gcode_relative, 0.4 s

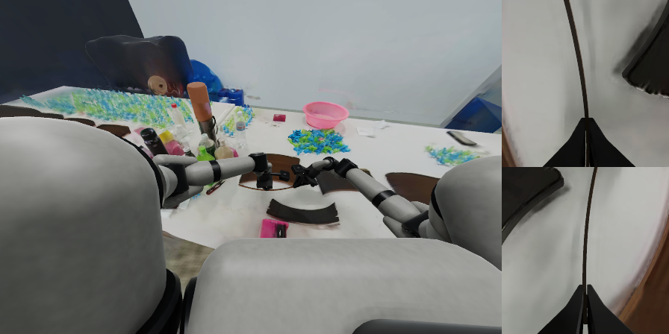R 499 -150 49, -12 57 -81, 97 23 1, 3. L 485 -11 46, -1 -19 -98, -100 10 -1, 2. Base. Camera 63 61 632, 70 1 -72, 0 -100 -1

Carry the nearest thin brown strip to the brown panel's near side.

T1 G91 G1 X11.4 Y8.2 Z-8.3 A-0.2 B0.4 C0.6 S0.0
T2 G91 G1 X11.3 Y8.1 Z-7.0 A0.3 B0.0 C-0.2 S0.0
